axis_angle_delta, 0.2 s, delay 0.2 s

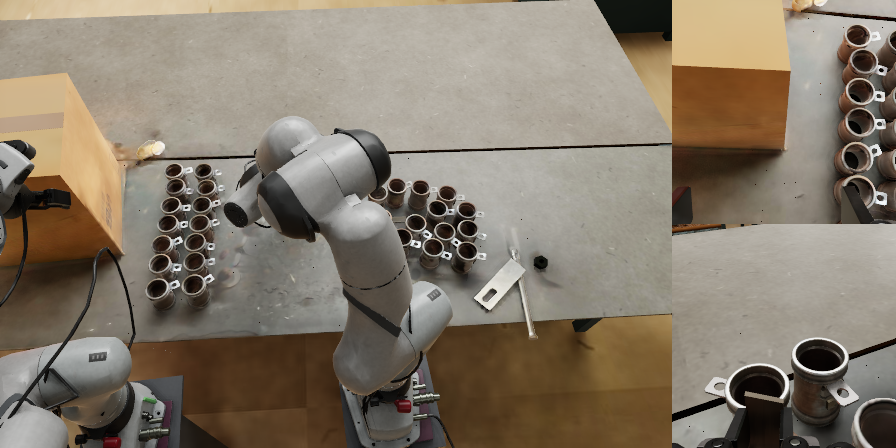R 617 -155 117, 77 -44 -47, -50 -87 0, 22. L 346 370 383, 46 1 -89, 3 -100 1, 88. Camera -279 -165 1193, 53 -6 -84, -12 -99 0

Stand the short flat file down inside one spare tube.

right position: 0.0 0.1 0.0; rotation: 0.17 0.98 0.11 0.5; gripper: 4.2
